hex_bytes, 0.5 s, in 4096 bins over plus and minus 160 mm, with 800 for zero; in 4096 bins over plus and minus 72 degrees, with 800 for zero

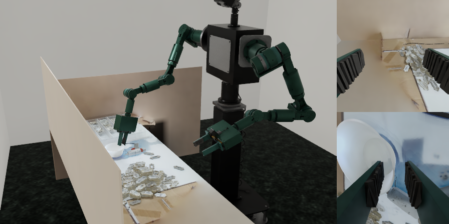R -274 865 1833, -22 93 -30, 55 37 75, 28. L 141 653 1340, -87 38 -32, -35 -3 94, 80. Camera 916, 0 34 94, 100 0 0

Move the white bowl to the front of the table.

80180583C800800800A5D800800800800800800000
